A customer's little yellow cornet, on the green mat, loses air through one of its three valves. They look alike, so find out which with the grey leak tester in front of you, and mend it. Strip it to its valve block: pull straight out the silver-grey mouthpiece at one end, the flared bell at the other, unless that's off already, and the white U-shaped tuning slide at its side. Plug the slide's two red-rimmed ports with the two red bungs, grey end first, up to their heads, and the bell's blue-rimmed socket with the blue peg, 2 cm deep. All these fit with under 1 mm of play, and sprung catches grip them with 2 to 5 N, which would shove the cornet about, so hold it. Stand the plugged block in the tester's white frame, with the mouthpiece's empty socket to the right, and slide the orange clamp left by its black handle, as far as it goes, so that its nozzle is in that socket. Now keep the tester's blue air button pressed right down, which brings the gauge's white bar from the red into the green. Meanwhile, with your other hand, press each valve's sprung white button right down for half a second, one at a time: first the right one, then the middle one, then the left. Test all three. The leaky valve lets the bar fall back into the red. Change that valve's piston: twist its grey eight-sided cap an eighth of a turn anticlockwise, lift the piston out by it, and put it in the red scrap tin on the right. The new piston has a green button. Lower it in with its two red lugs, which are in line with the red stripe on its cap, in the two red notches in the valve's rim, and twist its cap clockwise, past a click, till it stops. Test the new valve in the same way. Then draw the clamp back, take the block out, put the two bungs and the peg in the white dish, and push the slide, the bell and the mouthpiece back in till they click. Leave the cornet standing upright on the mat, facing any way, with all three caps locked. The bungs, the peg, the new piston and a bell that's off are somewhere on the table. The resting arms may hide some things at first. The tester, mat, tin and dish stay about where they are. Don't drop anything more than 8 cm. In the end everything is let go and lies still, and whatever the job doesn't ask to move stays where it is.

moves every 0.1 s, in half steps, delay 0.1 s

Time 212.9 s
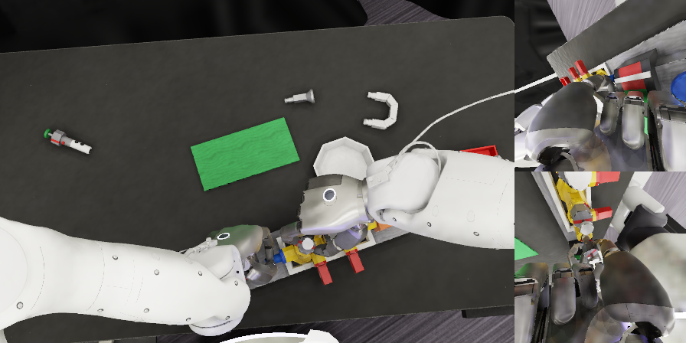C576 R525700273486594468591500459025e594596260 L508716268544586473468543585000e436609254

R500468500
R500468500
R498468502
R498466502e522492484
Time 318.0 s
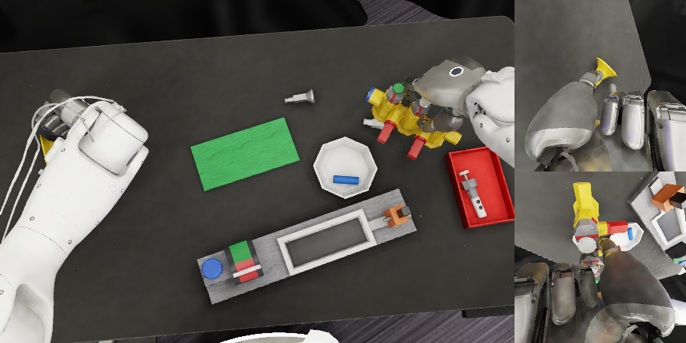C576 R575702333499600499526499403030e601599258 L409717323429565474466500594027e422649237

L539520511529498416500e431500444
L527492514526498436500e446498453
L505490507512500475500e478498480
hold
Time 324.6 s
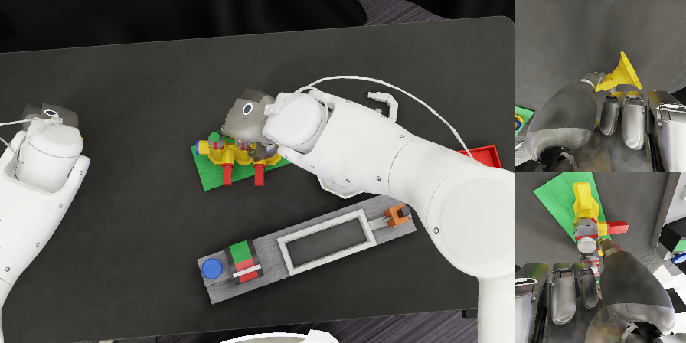C576 R497717321499600499570500429029e566619270 L418723323468595491473500596018e413651228

L741506503505532462490e543536514
L664492488504522472490e532524507
L603490491504514482490e518516502
L533500495500504496490
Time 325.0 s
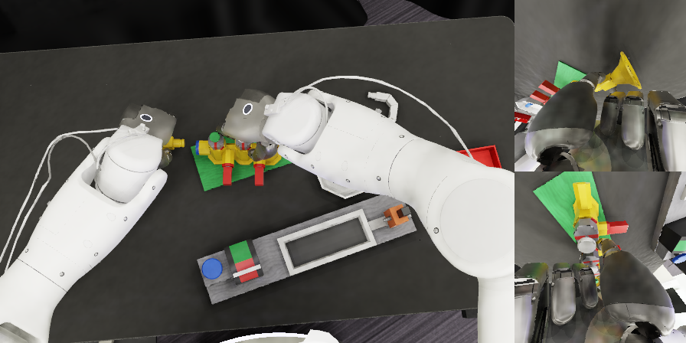C576 R497717321499600499570500429029e566619270 L460723323491600499493500600018e419657230

hold
hold
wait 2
L504500498
L504502496500500498490
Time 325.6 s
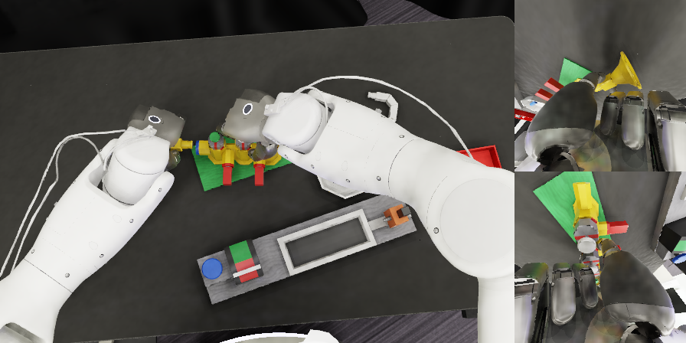C576 R497717321499600499570500429029e566619270 L462723323491600500493500600018e420657230

L505504494
L505504494
L504504496498500498490
L506502499
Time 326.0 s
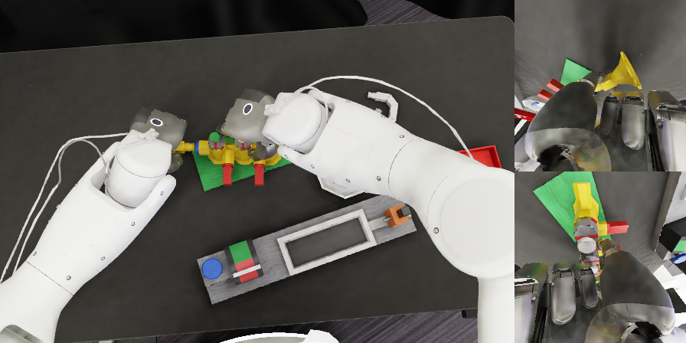C576 R497717321499600499570500429029e566619270 L463724322492600499493500600018e420658229

L508500499
L508500499
L508500499
L508500499
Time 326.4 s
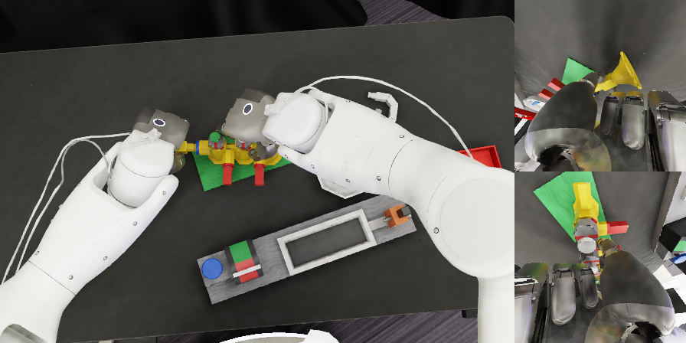C576 R497717322499600499570500429029e566619270 L464724322492600499493500600018e421658230

L508500499
L508500499
L510500499
L508500499
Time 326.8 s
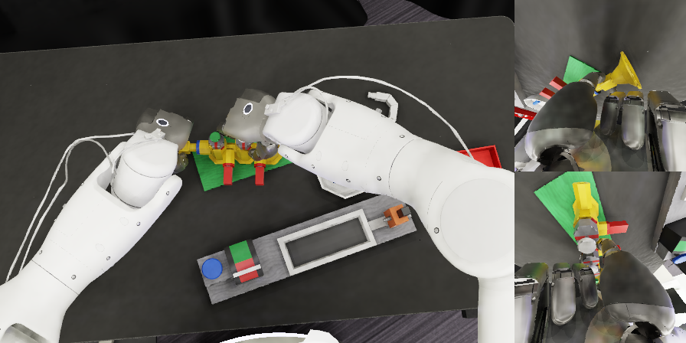C576 R497717322499600499570500428029e566619270 L466723322493600499494500600018e422659230

L506500499
L508500499
L508500501
L508500501
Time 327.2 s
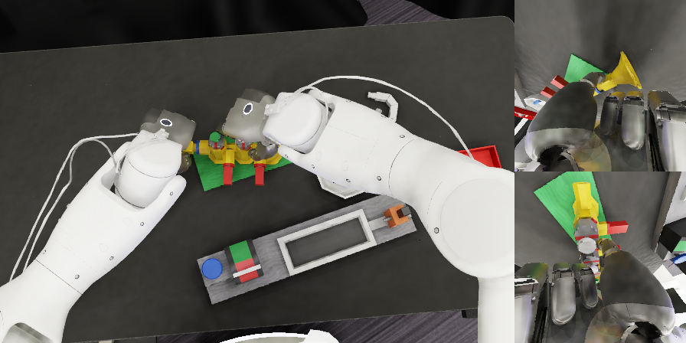C576 R497717322499600499570500428029e566619270 L467723321493600499494500600018e422659230

L506500499
L506500499
L510500499
L510500499
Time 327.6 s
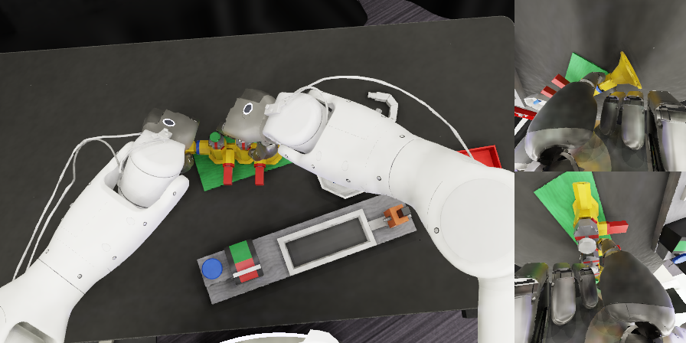C576 R497717322499600499570500428029e566619270 L468723321493600499493500600018e423659230

L508500499
L510500499
L512500499
L512500499
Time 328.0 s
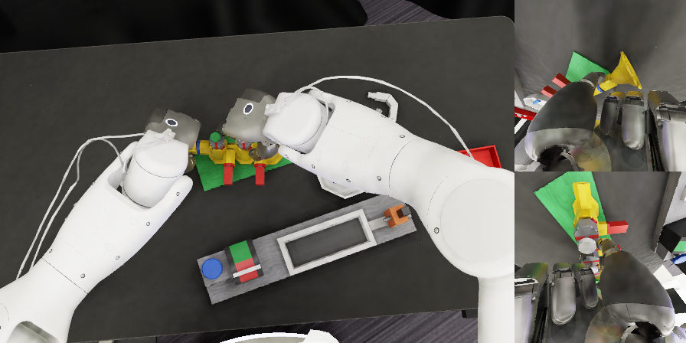C576 R498717322500600499570499428029e566619270 L469723322492600499493500600018e424660231

L510500499
L500500500500500500490
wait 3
L506500499500496500490
L508500499500490500490
L510500497500488498490
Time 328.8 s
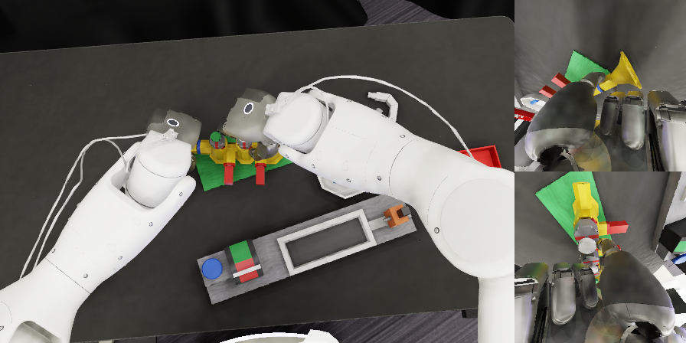C576 R498717322500600499570499428029e566619270 L469723322491600499488500599018e424660231

L510500497500494498490
L512500499498508498490
L512500501498516498490e500498502
L512500501500520496490e496496502
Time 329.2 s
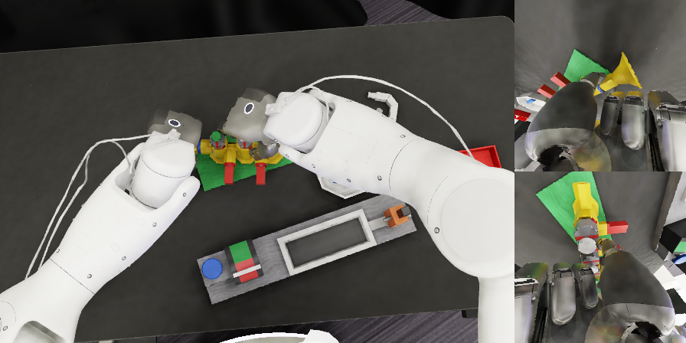C576 R498717322500600499570499428029e566619270 L469724322490599499491500600017e425660231

R496500498 L512500499500520496490
R496500498 L512498497498504496490
R496500498 L514498495498488496490
R496500498 L512500497498492498490
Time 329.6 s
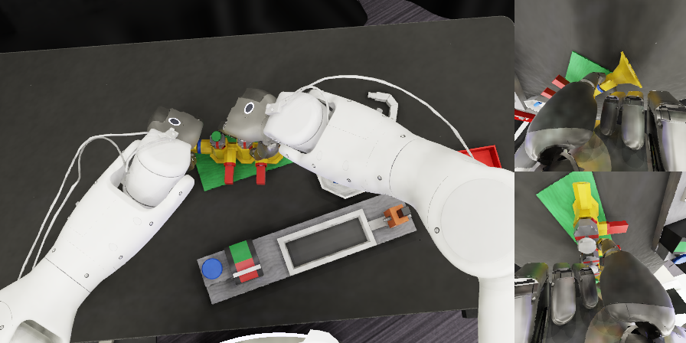C576 R498717322500600499570499428029e566619270 L469724322490600500492500600017e425660231

R496498500 L512500497
R496498498 L512500497
R496500498 L512500497
R496500498 L512500497
R496500498 L512500497
R496500498 L512498497
R496500498 L512498497
R496500498 L504500498500502498517
R496498498 L496500500500500500517
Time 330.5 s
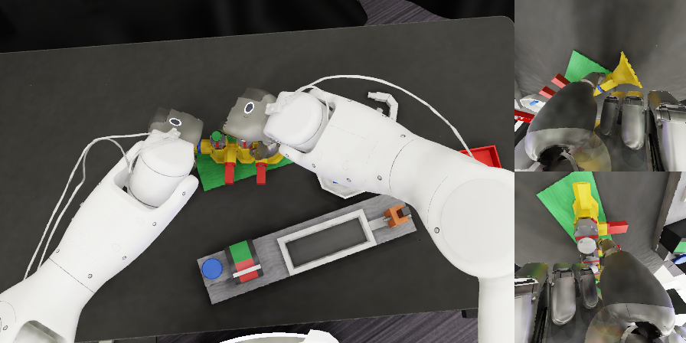C576 R498717322500600499570499428029e566619270 L469724322490599499492500600017e425661231

R496498498 L498500500500500500511
L496500500
L496480500
L496460500
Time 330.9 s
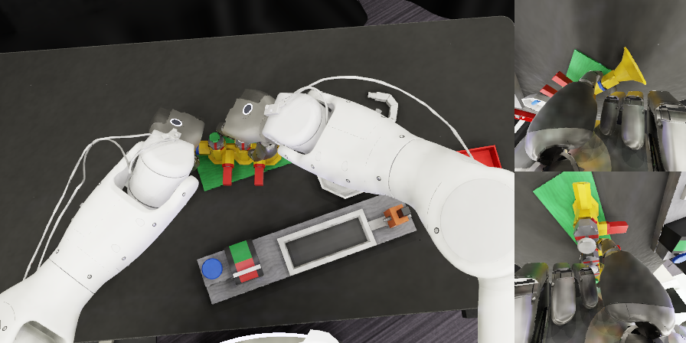C576 R497717321499600499570500429029e566619270 L470722321490600499493500600028e425660231

L496452502500500500514
L496452502500500500514
L496474502500498500507
L498496500
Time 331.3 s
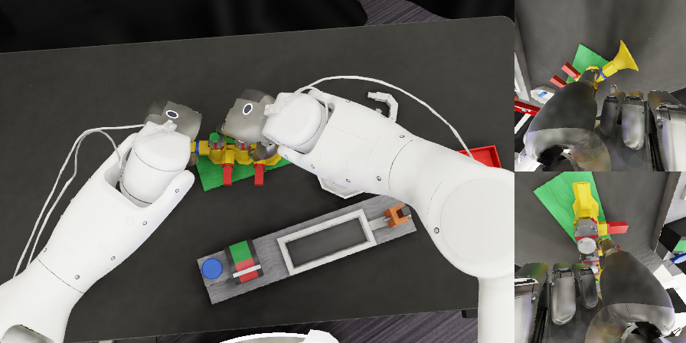C576 R497716321499600499570500429029e566619270 L470713322490600500492500600041e423659231

hold
hold
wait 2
L498488504498504496500e492488503
L499456512499510486500e475464512
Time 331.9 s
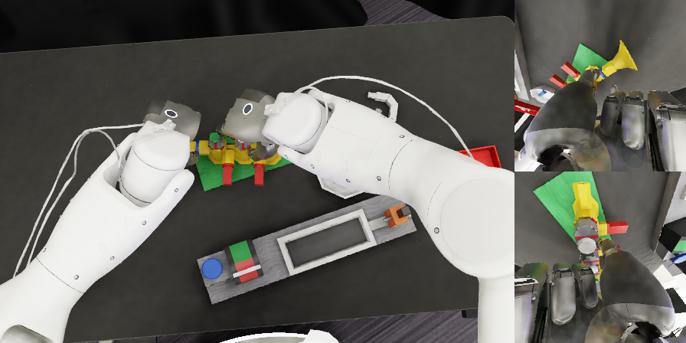C576 R497716321499600499570500429029e566619270 L470713322491600499493500600041e422657231

L498418520500516476500e457438514
L494398518501520470500e451426512
L491400511500518472500e455432504
L492432505501510484500e472454502
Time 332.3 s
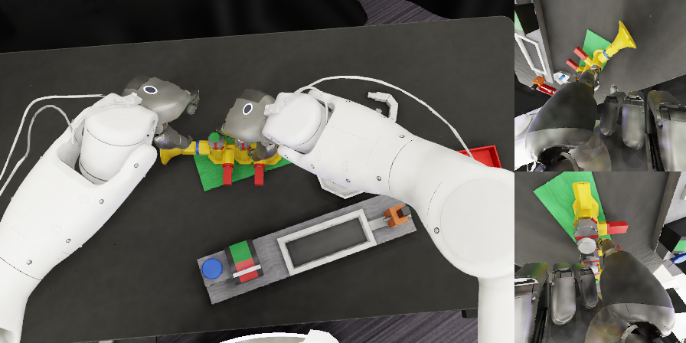C576 R497716321499600499570500429029e566619270 L470693325513599498507501600041e414645233

L496474504503502494500e490482499
L498496502
hold
hold
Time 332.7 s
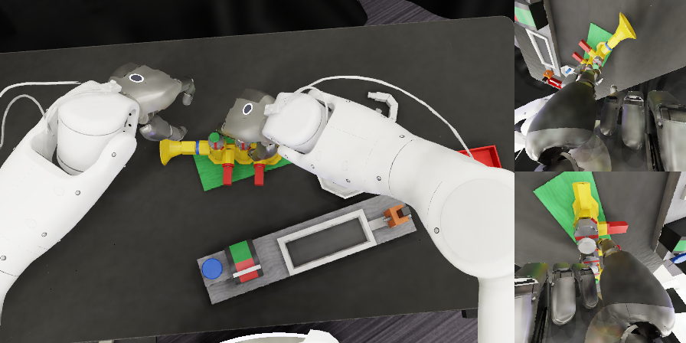C576 R497716321499600499570500429029e566620270 L469689326515599499508500600041e411641233

hold
R500498500
R500496500
R500498500500486500490
R500500500500470502490
R498500500498466502490
R498500500498468502490
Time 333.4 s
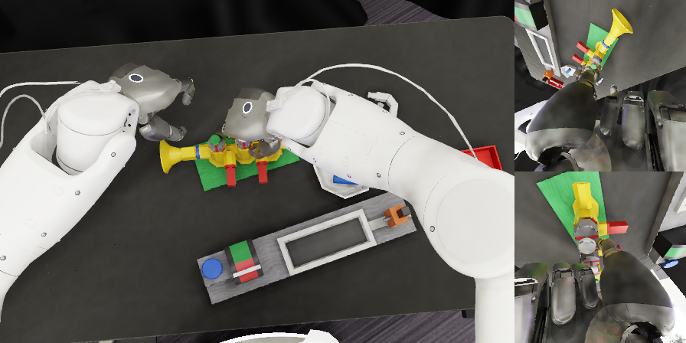C576 R497716322499600498582500442029e565621270 L469689326516599499508500600041e411641233

R498502498500482502490
hold
hold
hold
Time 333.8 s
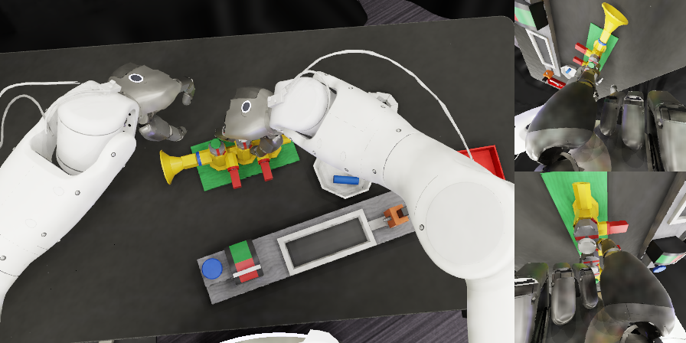C576 R497716321498600497586500449029e564623270 L469689326516599499508500600041e411641233

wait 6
R500502500
R500504500
hold
R500504502
R500504502
R500504500
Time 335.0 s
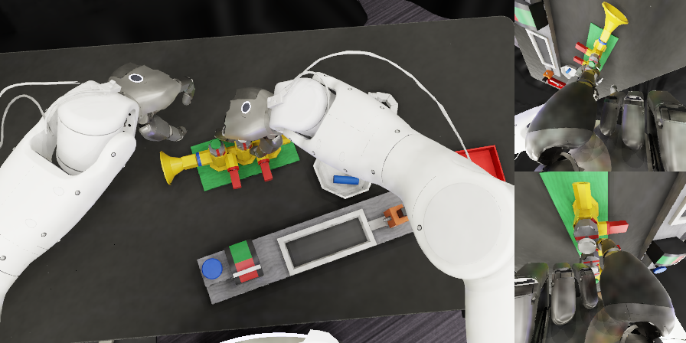C576 R497717321498600498586500449029e564624270 L469689326516599499508500600041e411641233

R500504500
R500506500e510512499
R500500500
R500500500
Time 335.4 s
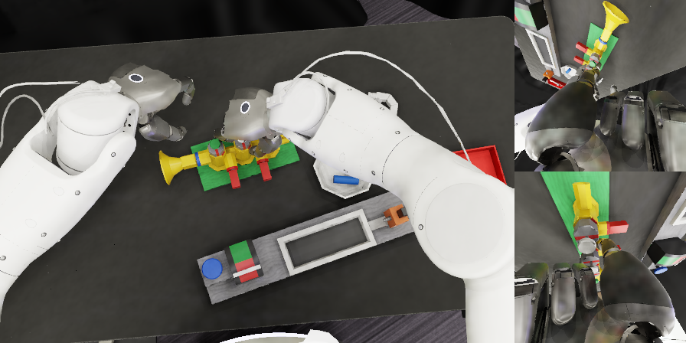C576 R497717322498600498586501449029e564625270 L469689326516599499508500600041e411641233

hold
hold
R500502500500500500518
R500502500500500500518
R500502500500500500515
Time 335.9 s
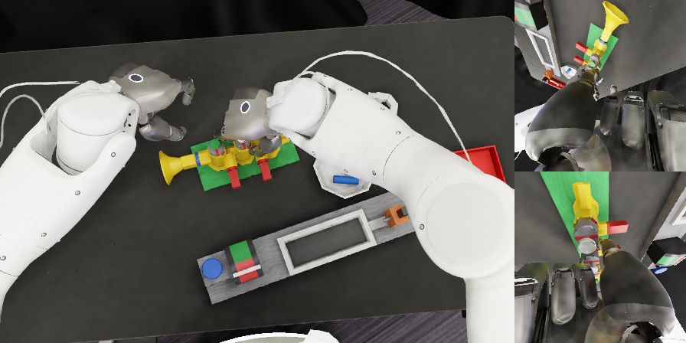C576 R497717321498600498586501449039e564625270 L469689326516599499508500600041e411641233

hold
hold
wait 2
R500468500
R500438500
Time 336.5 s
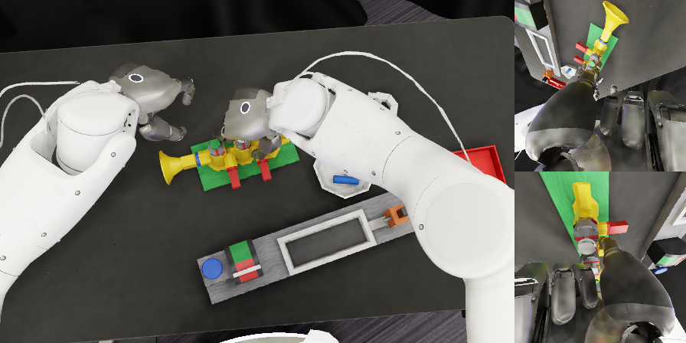C576 R497715321498600497586500450041e565622270 L469689326516599499508500600041e411641233

R502428504
R502428502
R502460502500500500478
R502492500500500500478
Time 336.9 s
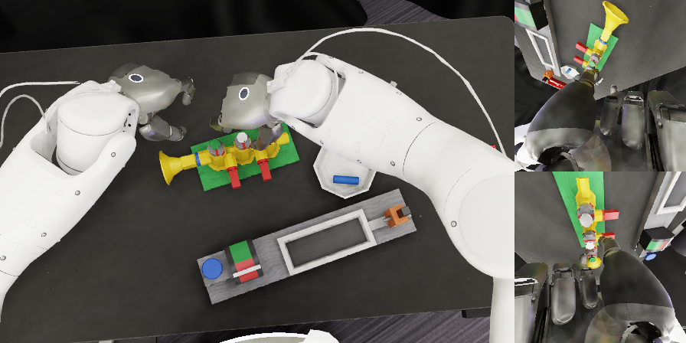C576 R497702322498600498586501449030e568614270 L469689326516599499508500600042e411641233

R500500498500500500493
hold
hold
hold
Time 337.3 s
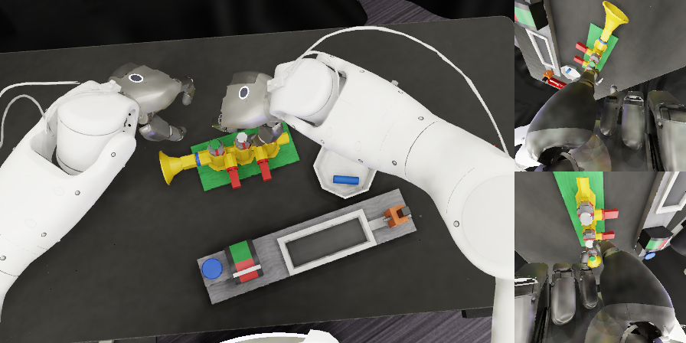C576 R497702321498600498586501449021e569612269 L469689326516599499508500600042e411641233

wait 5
R500470500
R500440500
R500462502
R500492500
hold
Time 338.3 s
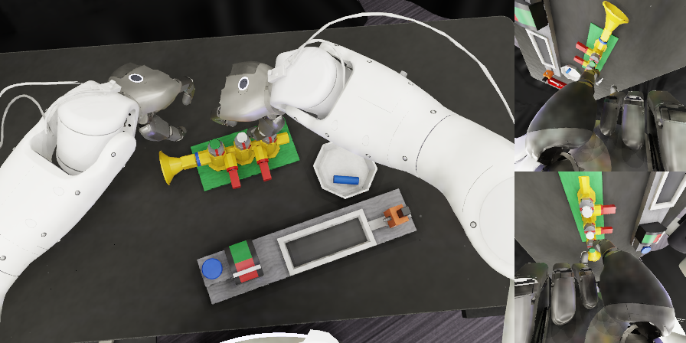C576 R497694322498600498586501449021e571609269 L469689326516599499508500600042e411641233

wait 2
R506504497500502500500e506498499
R521510488498510502500e524494498
R538518477496518504500e545490494
R553522467495524506500e561488489
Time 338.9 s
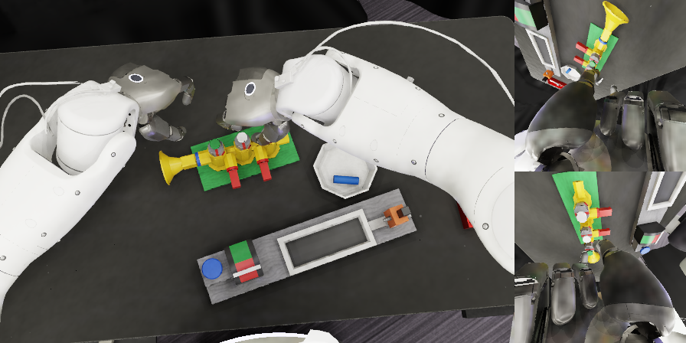C576 R500696319497600497583501445021e575608268 L469689326516599499508500600042e411641233

R558522453493530507500e572486482
R559520441491532509500e574488478
R554516436489532509500e573490474
R544510438489530507500e563494473
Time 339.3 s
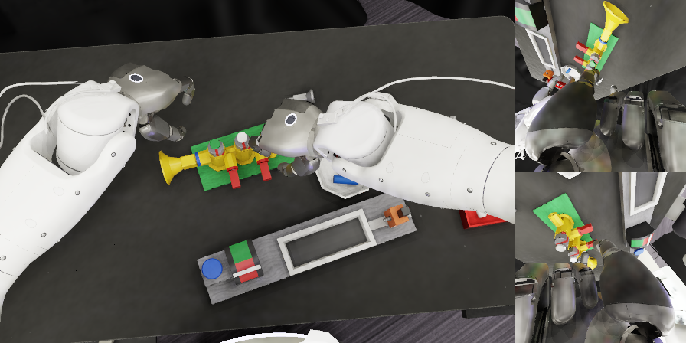C576 R514701306489599491566501425021e590605264 L469689326516599499508500600042e411641233

R531504448493522505500e548496478
R517500469496514504500e527498486
R507500491498506502500e508500495
hold
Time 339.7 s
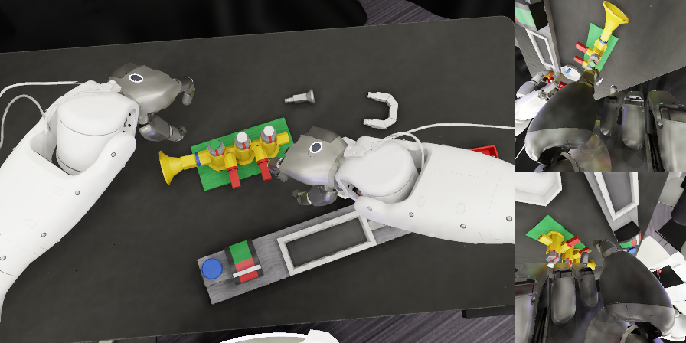C576 R518702298485598489558500418021e598604260 L469689326516599499508500600042e411641233

hold
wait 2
L520508500498508500500e509498511
L566526500498526496500e529492531
L607542495500544496500e552486551
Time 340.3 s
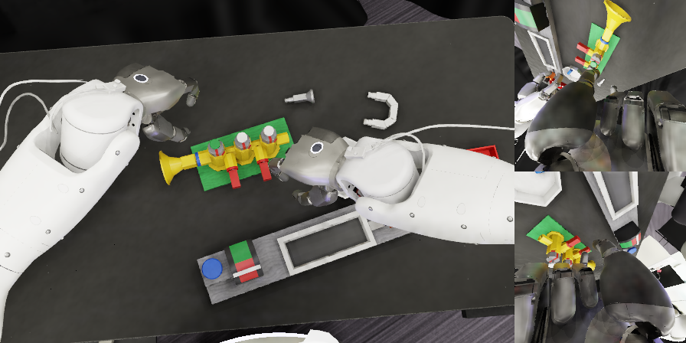C576 R518702298485598489558500418021e598604260 L476693326517598496518501598042e415640237

L612546488502552500500e563480556
L590538486502550504500e560478549
L553522491502534504500e541484532
L520506498502512502500e517494512
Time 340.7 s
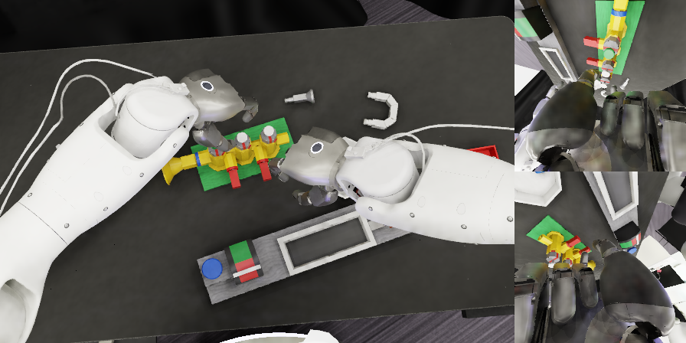C576 R518702298485598489558500418021e598604260 L494701324514599492549500587042e424637245

hold
hold
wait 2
L500534498e508512501
L497598492e524536498
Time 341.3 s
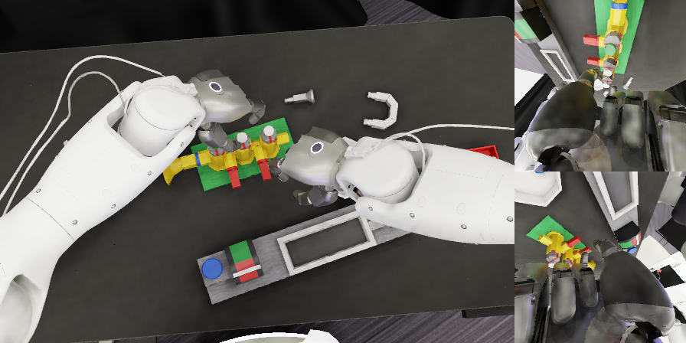C576 R518702298485598489558500418021e598604260 L495704324513599493550500587042e427638246

L495608488e526540496
L499550490e514520499
L500508498
hold
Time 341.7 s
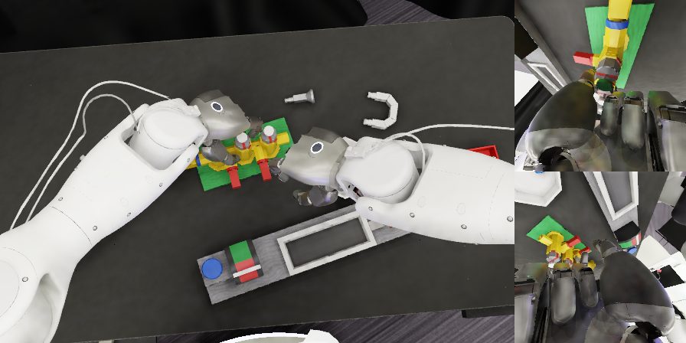C576 R518702298485598489558500418021e598604260 L494717322513599492550500587042e430642246

hold
hold
L502500498500502500460
L502500500500502500460
L500500500500500500475
